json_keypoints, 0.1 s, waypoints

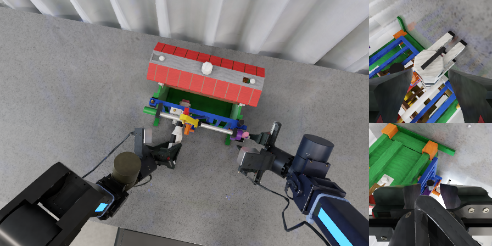R 429 -158 110, 40 69 -60, -87 7 -49, 34. L 389 29 53, 67 -56 -49, 6 69 -72, 52. Camera 311 -16 768, 21 3 -98, 18 -98 1
{"right": {"points": [380.7, -241.2, 181.9, 452.4, -160.2, 123.3, 405.3, -156.2, 96.4]}, "left": {"points": [308.8, 97.0, 111.5, 390.8, 54.0, 27.3, 386.7, 4.5, 78.9]}}

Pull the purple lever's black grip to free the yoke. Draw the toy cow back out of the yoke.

{"right": {"points": [381.1, -240.7, 182.3, 454.2, -162.1, 122.1, 407.0, -157.7, 95.3]}, "left": {"points": [309.2, 98.3, 110.7, 391.0, 54.1, 26.8, 386.3, 4.9, 78.8]}}
